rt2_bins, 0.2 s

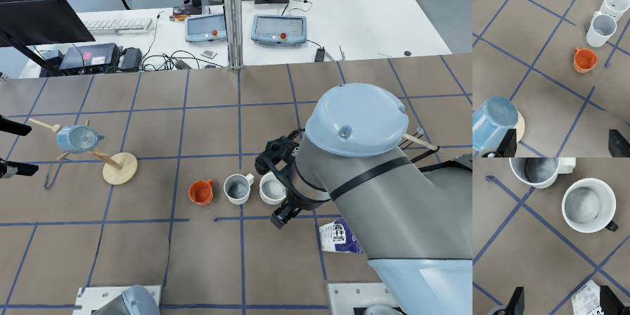R 305 -124 234, -8 -2 -100, 66 -75 -4, 74. L 386 356 403, 17 -29 -94, -86 -51 0, 87. Camera 224 -15 697, 41 4 -91, -2 -100 -5

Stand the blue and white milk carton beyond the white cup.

0 118 90 136 125 133 76 13 128 128 128 128 128 128 1
